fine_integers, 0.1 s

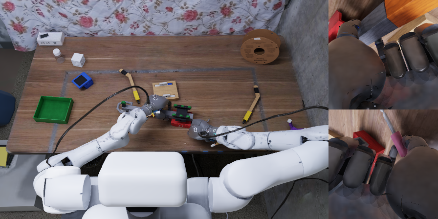R 400 -200 23, 43 -24 -87, -54 -84 -3, 13, tips -49 -153 231, -48 -174 232, -23 -145 131, -4 -146 130, 13 -153 123. L 494 -49 43, -2 -24 -97, 99 -11 1, 26, tips -58 155 217, -61 193 217, -29 158 121, -10 158 117, 5 162 110. Camera -166 -42 1252, 50 1 -87, 1 -100 0
39997,-19980,2296,28082,-8401,7530,1267,-4883,-15259,23142,-4830,-17421,23206,-2348,-14499,13140,-354,-14598,13008,1288,-15311,12315,49419,-4876,4313,22087,19700,-2614,2558,-5825,15550,21700,-6090,19255,21713,-2855,15795,12095,-1028,15818,11719,462,16234,11006

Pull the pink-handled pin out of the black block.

40079,-20067,1487,28084,-8404,7542,0,-4883,-15256,23144,-4829,-17418,23205,-2349,-14501,13139,-354,-14598,13008,1286,-15315,12311,49414,-4880,4314,22086,19727,-2602,0,-5830,15498,21716,-6055,19168,21695,-2855,15795,12095,-1029,15820,11715,462,16235,11005
